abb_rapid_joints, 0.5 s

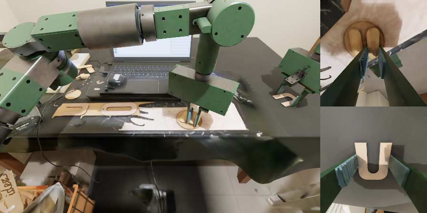R joints 31 41 -26 -85 110 90 -72, 541 -470 12, 1 1 -100, 97 25 1, 58. L joints -22 113 -7 -67 -110 96 -58, 435 -110 30, 0 -1 -100, -57 -82 1, 19. Torso joints 410. Base. Head -3 44. Camera 141 -5 377, 71 -2 -70, -3 -100 -1
T_ROB_R: MoveAbsJ [31.3,41.3,-25.9,-85.4,110.4,89.8,-72.5], vmax, fine, tool0;
T_ROB_R: g_MoveTo 58.0;
T_ROB_L: MoveAbsJ [-22.4,113.5,-7.4,-67.2,-109.7,95.8,-58.2], vmax, fine, tool0;
T_ROB_L: g_MoveTo 18.9;
Set_torso [410.5];
Set_base [0.0,0.0,0.0];
Set_head [-2.9,44.0];

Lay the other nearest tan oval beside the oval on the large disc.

T_ROB_R: g_MoveTo 49.4;
T_ROB_L: MoveAbsJ [-22.4,113.4,-5.7,-68.0,-109.9,94.6,-58.6], vmax, fine, tool0;
T_ROB_L: g_MoveTo 33.9;
